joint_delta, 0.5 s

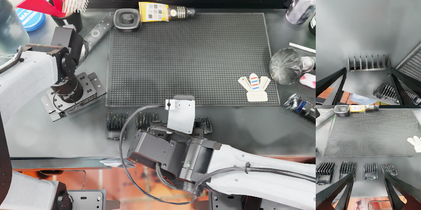R joints 69 75 35 -32 40 62, 188 -45 73, 68 0 -73, 0 -100 1, 70. L joints -7 93 50 -46 -1 -37, 259 205 21, 3 2 -100, 51 -86 -1, 97. Camera 7 3 701, 34 -1 -94, -1 -100 1

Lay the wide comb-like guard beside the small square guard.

R500500500500501500501 L498511539467494463501
